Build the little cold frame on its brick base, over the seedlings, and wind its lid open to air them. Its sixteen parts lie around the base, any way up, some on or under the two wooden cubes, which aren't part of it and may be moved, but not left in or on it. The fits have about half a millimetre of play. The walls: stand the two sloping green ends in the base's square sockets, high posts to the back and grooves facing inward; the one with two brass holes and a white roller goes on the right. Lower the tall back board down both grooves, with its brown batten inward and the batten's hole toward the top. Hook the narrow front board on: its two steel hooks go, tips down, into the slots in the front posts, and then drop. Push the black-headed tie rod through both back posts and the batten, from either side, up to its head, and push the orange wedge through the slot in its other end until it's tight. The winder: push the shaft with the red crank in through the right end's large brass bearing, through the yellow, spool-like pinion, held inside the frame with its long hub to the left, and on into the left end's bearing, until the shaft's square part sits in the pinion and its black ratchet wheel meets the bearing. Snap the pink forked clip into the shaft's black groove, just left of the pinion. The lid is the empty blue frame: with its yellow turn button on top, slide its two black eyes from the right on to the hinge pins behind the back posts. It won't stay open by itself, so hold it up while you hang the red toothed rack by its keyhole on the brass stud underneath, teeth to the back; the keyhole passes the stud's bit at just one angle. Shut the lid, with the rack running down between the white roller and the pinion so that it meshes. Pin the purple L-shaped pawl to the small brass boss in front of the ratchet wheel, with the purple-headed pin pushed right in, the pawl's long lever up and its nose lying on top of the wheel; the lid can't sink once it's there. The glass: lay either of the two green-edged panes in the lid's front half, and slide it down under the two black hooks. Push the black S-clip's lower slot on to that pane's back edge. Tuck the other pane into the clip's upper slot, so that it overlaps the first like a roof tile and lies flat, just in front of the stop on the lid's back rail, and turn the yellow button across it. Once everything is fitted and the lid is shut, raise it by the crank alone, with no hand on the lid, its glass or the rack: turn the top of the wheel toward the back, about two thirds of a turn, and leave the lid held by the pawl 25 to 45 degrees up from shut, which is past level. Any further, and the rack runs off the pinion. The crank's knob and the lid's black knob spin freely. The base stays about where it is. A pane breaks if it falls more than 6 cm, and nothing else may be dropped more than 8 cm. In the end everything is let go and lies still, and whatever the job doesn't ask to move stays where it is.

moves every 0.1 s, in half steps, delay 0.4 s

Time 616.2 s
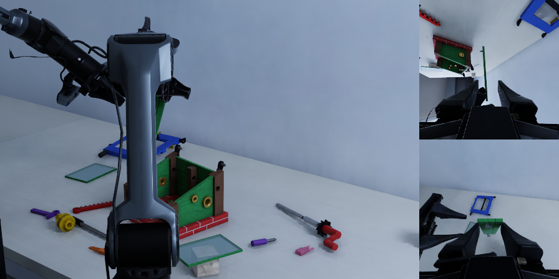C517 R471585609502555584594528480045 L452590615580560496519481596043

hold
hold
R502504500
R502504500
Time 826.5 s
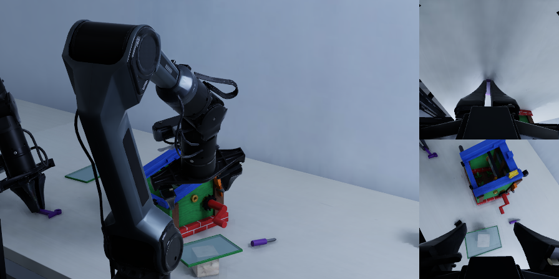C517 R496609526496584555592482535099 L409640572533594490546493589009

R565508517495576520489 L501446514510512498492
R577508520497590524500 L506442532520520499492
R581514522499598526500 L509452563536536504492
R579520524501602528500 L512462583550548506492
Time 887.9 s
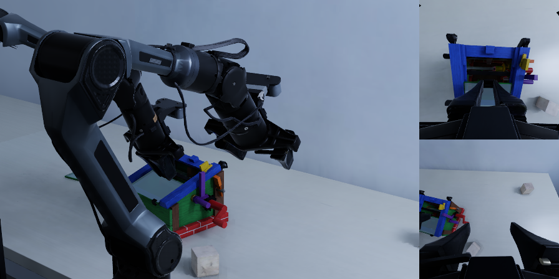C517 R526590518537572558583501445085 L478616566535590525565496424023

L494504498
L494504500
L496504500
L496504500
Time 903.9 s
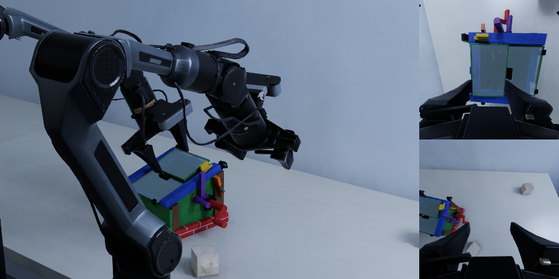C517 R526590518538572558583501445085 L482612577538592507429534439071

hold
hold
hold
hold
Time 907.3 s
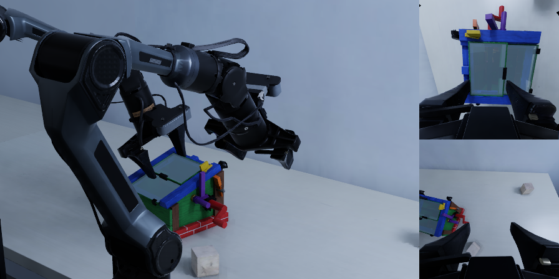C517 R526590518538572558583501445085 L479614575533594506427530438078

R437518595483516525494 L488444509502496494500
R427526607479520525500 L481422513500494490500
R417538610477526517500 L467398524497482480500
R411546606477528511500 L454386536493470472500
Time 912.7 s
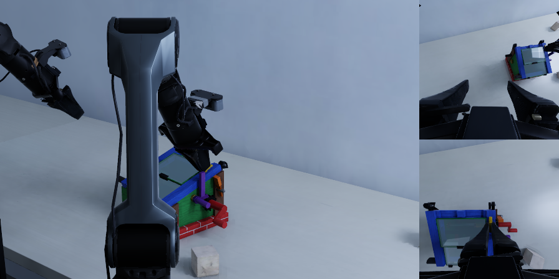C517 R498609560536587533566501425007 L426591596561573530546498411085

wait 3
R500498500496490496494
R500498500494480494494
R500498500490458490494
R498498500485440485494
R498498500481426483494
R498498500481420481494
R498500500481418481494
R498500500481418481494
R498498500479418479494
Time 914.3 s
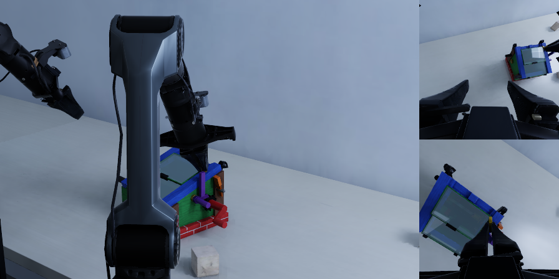C517 R498609561525588540597480485007 L426591596561573530546498411085

R498500500481422483494
R498500500485438487494
R498500502488454489494
R498500502492474494494
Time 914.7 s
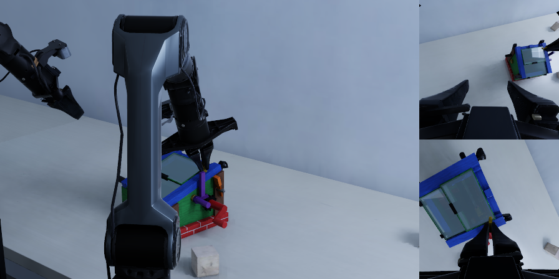C517 R497609561515591539590471532007 L426591596561573530546498411085

R498500502496488498494
R498500502498494500494
hold
hold
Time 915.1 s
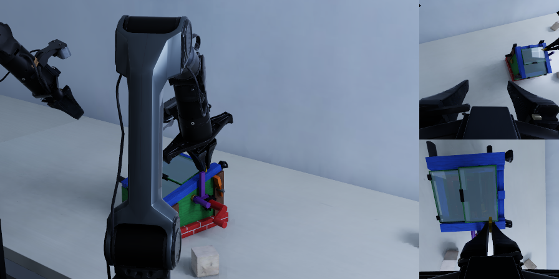C517 R497609561510593536573469561007 L426591596561573530546498411085

hold
R498500502498498500514
R498500502500500500510
R498496502500500502506
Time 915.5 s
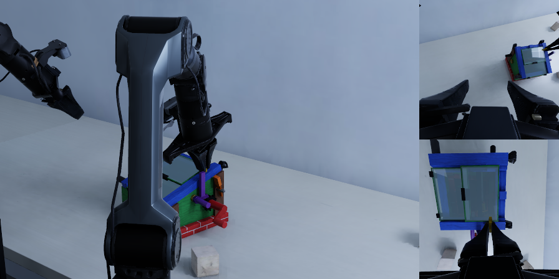C517 R497609561509593535571469563007 L426591596561573530546498411085

R498490500
R496478496502502500500
R494468490
R497454480506514508500
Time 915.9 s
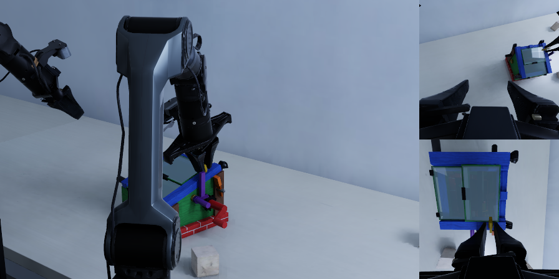C517 R497610561509593535570469565017 L426591596561573530546498411085

R497442472507524514500
R500450462509546530532
R502466454506562542532
R503492446501578554519
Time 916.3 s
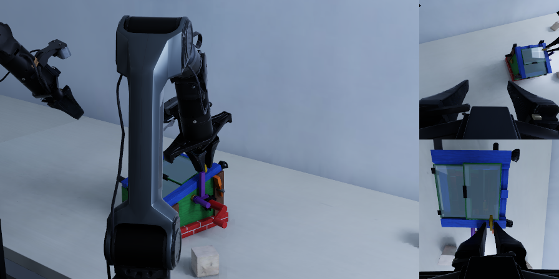C517 R497609560509594533570470565017 L426591596561573530546498411085

R501510442497588562500
R497520446495594568500
R494522450493596568500
R492522458491596568500
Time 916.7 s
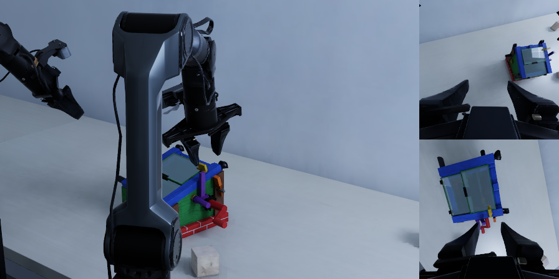C517 R499602554504594535587480546047 L426591596561573530546498411085

R490518461489594568500
R492516466489594568500
R491516470487594567500
R493514476485594567500
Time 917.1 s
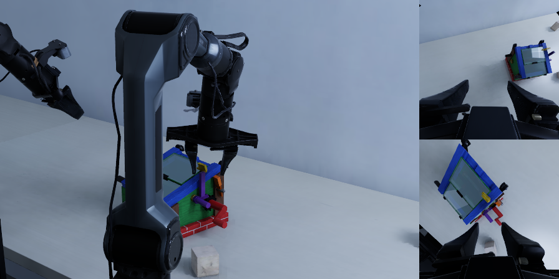C517 R501607545488594533599514496048 L426591596561573530546498411085

R493512480485594569500
R497512484483592569500
R501514486483592571500
R506514490482590573500
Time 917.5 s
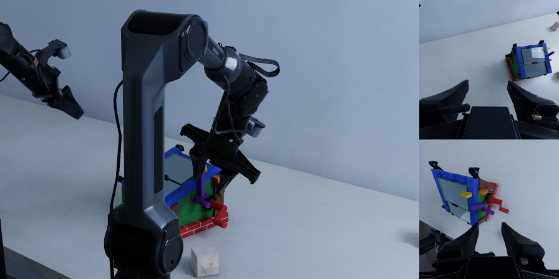C517 R502611539474589536573543447048 L426591596561573530546498411085

R510516492480590573500
R514520495480588575500
R518526495478588575500
R520532497481578571500
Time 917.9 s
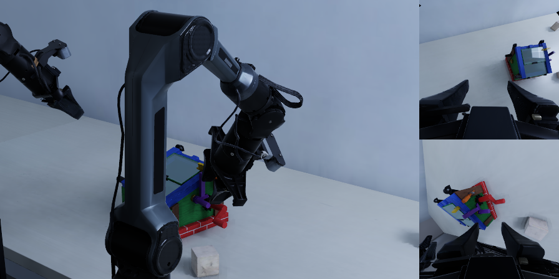C517 R503614535464581546518554418048 L426591596561573530546498411085

R520534497481570565500
R512530499486550551500
R506524498488536539500
R498512500493520524500
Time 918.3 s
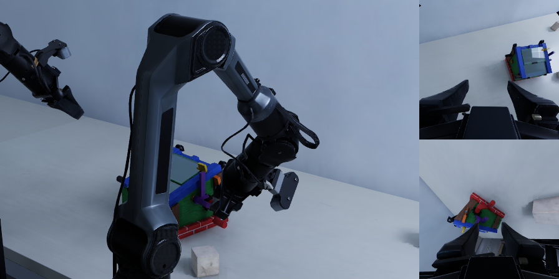C517 R506618534460572556458540419048 L426591596561573530546498411085

R492504500495510516500
R490500500498504510500
R490498500500504508500
R490498500500502508500
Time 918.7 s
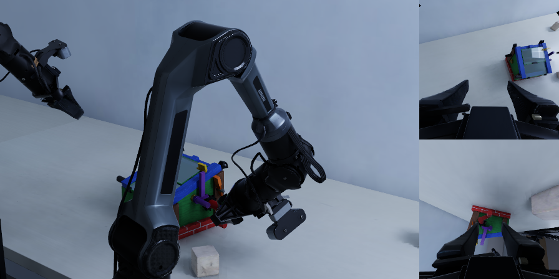C517 R509624533459567562430520432048 L426591596561573530546498411085

R490496500500502508500
R490498500500502506500
R494500498
hold
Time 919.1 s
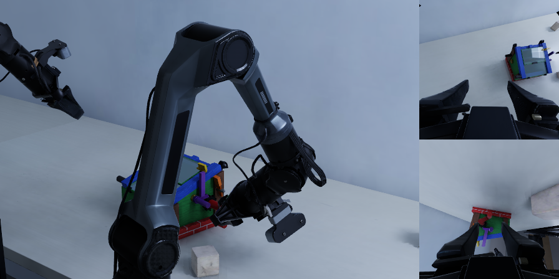C517 R509624533459567562428518433048 L426591596561573530546498411085

hold
hold
hold
R498504506
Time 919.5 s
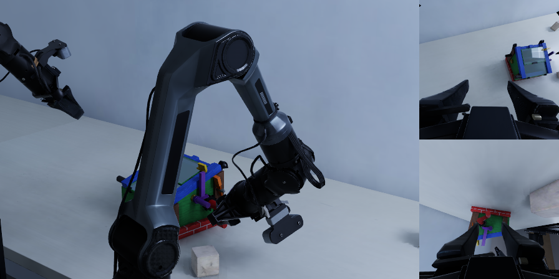C517 R508624533458566562427516434048 L426591596561573530546498411085

R496510510
R493524518
R493536526
R493540528
R495538530500498494500
R497530526500498492500
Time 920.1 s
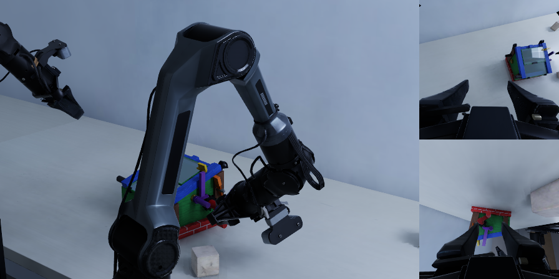C517 R508624534458565563426515435048 L426591596561573530546498411085

R497524524500500492500
R501516520500500492500
R503512516500500492500
R504508510500498494500
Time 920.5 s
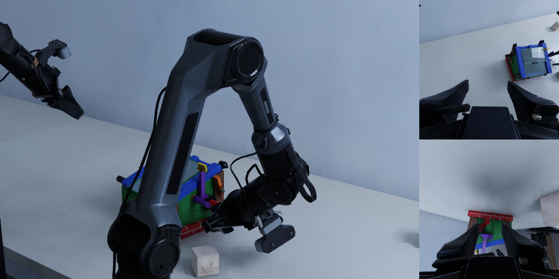C517 R505630537456564563426513434048 L426591596561573530546498411085

R506506508500498494500
R506504506500498494500
R508504506500498494500
R508502506500498494500
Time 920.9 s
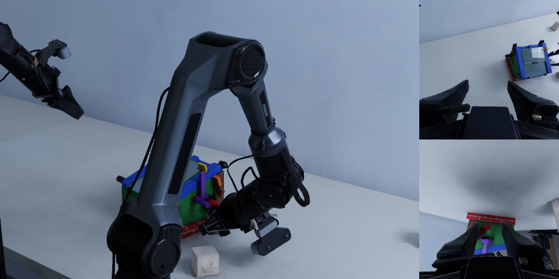C517 R504632540457565563425513435048 L426591596561573530546498411085

R508502506500498494500
R506502504500498494500
R502504502
hold
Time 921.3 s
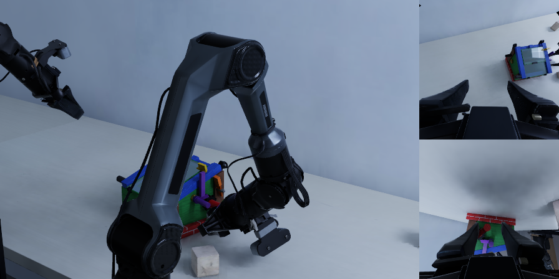C517 R504633540457565563425513435048 L426591596561573530546498411085

hold
R500500500500500500460
R500500500500500500460
R500500500500500500467
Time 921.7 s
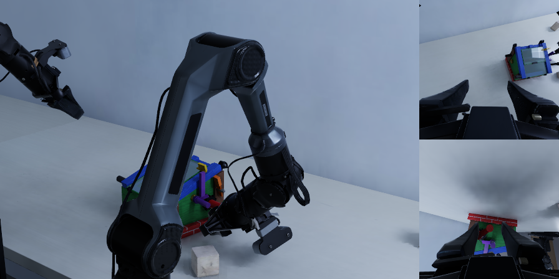C517 R505633541458566563426515434048 L426591596561573530546498411085

R500500500500500500487
R500500500500500500489
R500500500500500500489
R498494498502500500489
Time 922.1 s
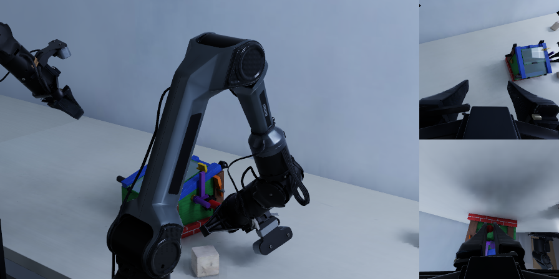C517 R505633541458566562426515434013 L426591596561573530546498411085

R494490498
R492482496
R490472494
R490466496
R492462496
R498458500
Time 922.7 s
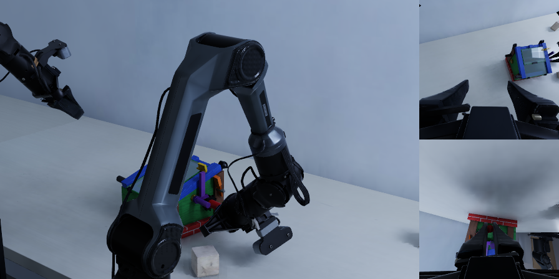C517 R505633541458566562426516434012 L426591596561573530546498411085

R502456504
R508456508
R511456513
R519458517506502498490
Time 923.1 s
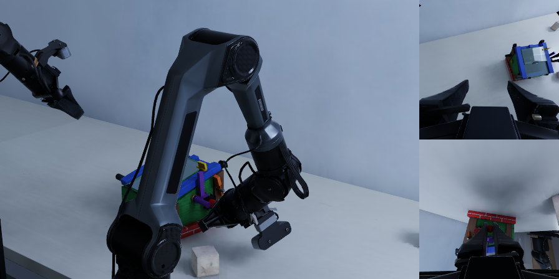C517 R504631540458566562427516434012 L426591596561573530546498411085

R523458521506502498490
R531462526508502496490
R535466528506504496490
R537472530506506496490
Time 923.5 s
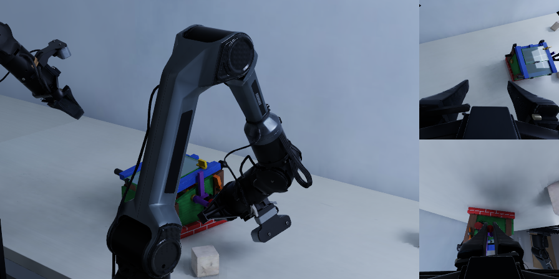C517 R504627540457567560426513433012 L426591596561573530546498411085

R539480530504506498490
R539492530502506498490
R537504528502506500490
R531516522500506500490
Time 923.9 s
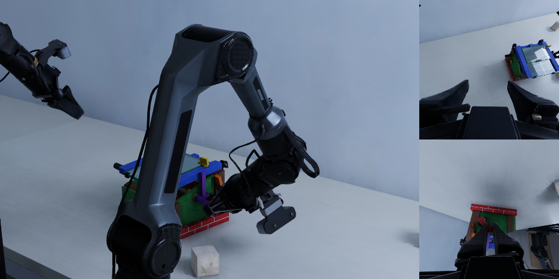C517 R506624542456567560428514432012 L426591596561573530546498411085

R525524515498506502490
R520530509496506504490
R516536507496506504490
R510534502496504504490
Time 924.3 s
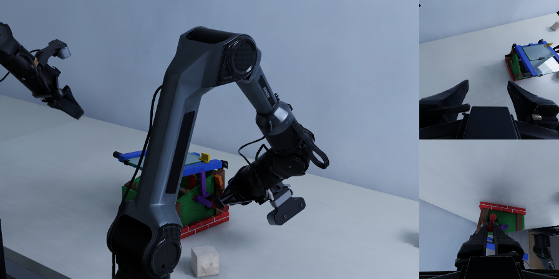C517 R511622546458566562429518432012 L426591596561573530546498411085

R506534498494504504490
R502526494494504504490
R498522492494504504490
R498518490494504504490
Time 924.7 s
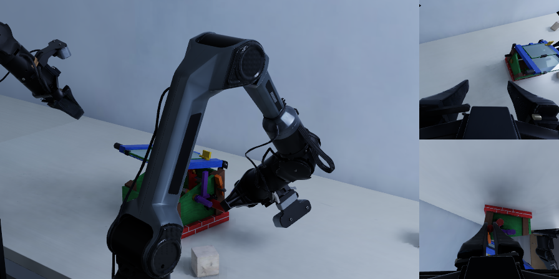C517 R514625549458565563428518433012 L426591596561573530546498411085

R498518490494504504490
R498518490494504504490
R498518490494504504490
R498516490494504504490
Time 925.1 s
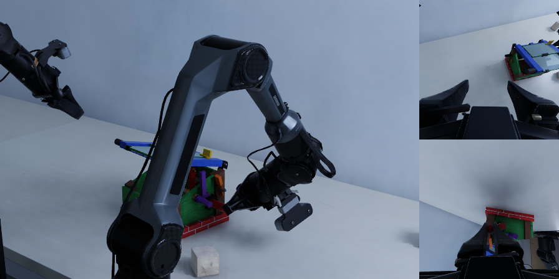C517 R515626550458565563428519433012 L426591596561573530546498411085

R498514492496502504490
R498510492
R498508492
R498508492
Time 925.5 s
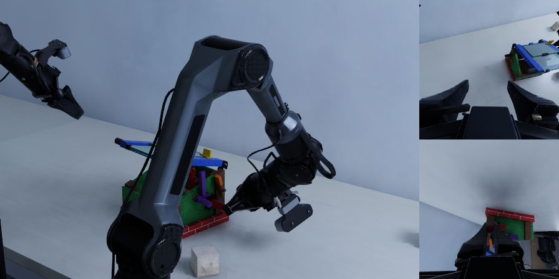C517 R515627550458565563428518433012 L426591596561573530546498411085

R498504492
R498500494
R498496496
R498494496
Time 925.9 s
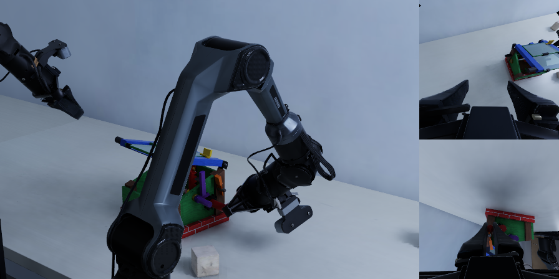C517 R515627550458565563427518434012 L426591596561573530546498411085

R498490496
R496490494
R501484488498502502523
R505478482500500502523
R513468473500500500517
R521450475506496496500
R523436477510494496500
R519436477510494496500
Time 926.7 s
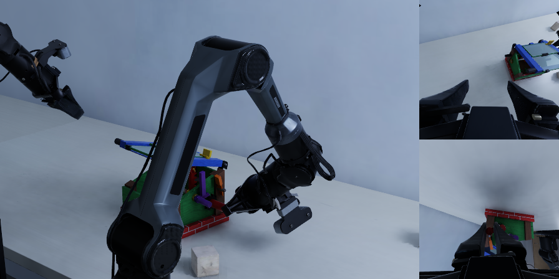C517 R514628548458566562426514435024 L426591596561573530546498411085

R513442485510494496500
R510448492508494494500
R504456500508492496500
R502462504508492496500
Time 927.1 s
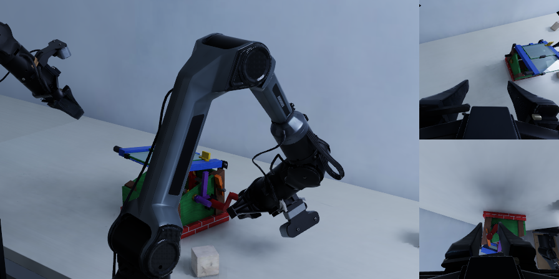C517 R518626542459567561424512436033 L426591596561573530546498411085

R502462508510492494500
R502464510510494494500
R503464512510494494500
R503464512510494494500
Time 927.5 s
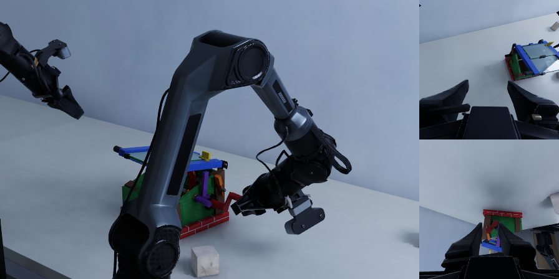C517 R519623539458568561424511436033 L426591596561573530546498411085

R502470510510494494500
R500482506506496496500
R500490502
R500496502
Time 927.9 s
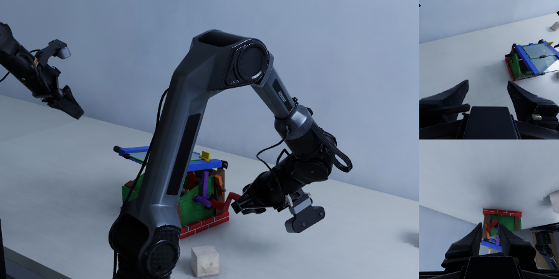C517 R519622540458567561425512435033 L426591596561573530546498411085

hold
hold
hold
R494502508
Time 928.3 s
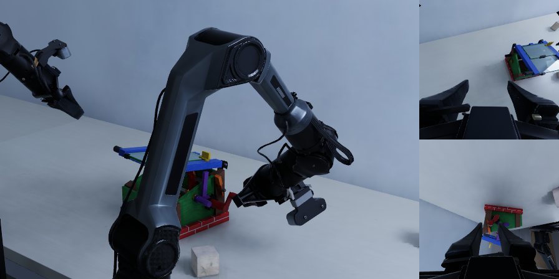C517 R519619540458566562426515434033 L426591596561573530546498411085

R485504513500498498500
R475510525
R466514532502498498500
R472520533
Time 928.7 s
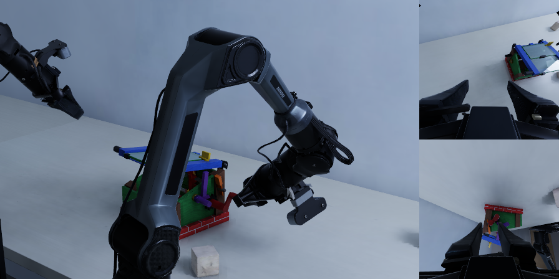C517 R519619541458566562427516434033 L426591596561573530546498411085

R479526527
R487528517
R489528512
R494524506
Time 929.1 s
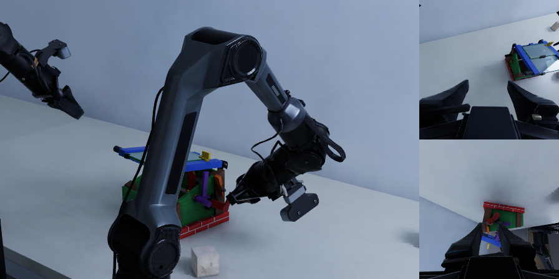C517 R516619544457566562429517432033 L426591596561573530546498411085

R496520502
R498518498
R498518498
R498518498
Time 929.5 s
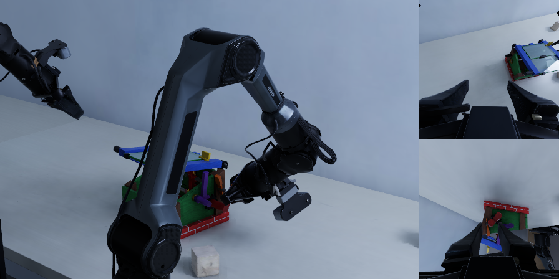C517 R513620548457565563429519432033 L426591596561573530546498411085

R498518498
R498514498
R500508500
hold
hold
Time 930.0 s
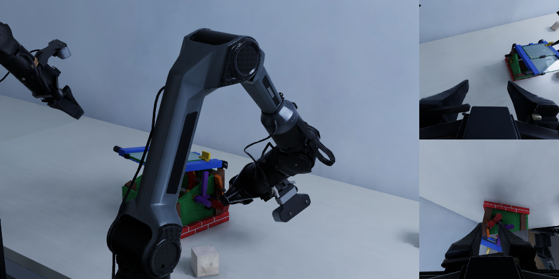C517 R513621548457565563429518432033 L426591596561573530546498411085

R500500500500500500467
R500500500500500500467
R500500500500500500481
R500500500500500500489
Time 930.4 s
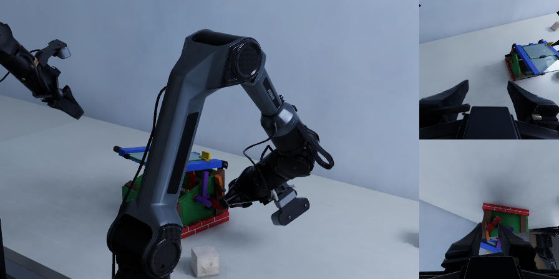C517 R513623548458566562428517433033 L426591596561573530546498411085

R500500500500500500489
R500500500500500500489
R504502502
R506504504
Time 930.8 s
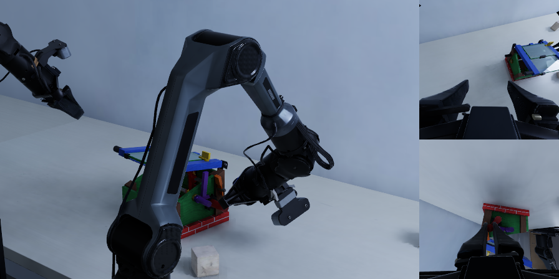C517 R513623548458566562428517433012 L426591596561573530546498411085

R510510506
R514516511
R514522511
R512526509
R508530504
R506532502
R502528500
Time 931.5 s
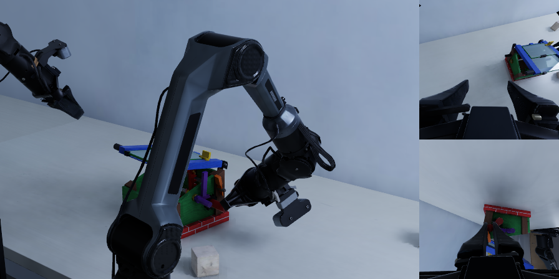C517 R514624549458566562428517433012 L426591596561573530546498411085

R500526498
R498518498
R498512496
R498508496
